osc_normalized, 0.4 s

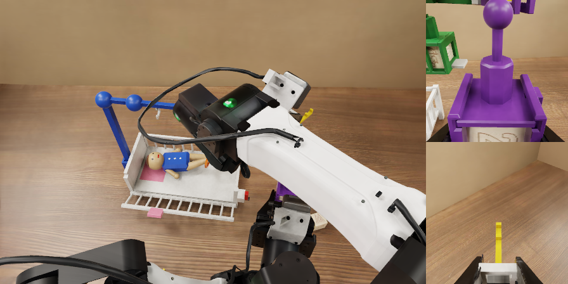R 385 -111 286, 67 -65 -36, -69 -72 1, 22. L 276 -109 177, 98 -20 -7, -19 -98 4, 42. Camera 7 -5 703, 60 6 -80, 5 -100 -4

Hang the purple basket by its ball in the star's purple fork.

[0.000, 0.000, 0.000, 0.000, 0.000, 0.000, 0.77, 0.041, -0.054, 0.042, 0.004, -0.061, -0.027, 0.34]
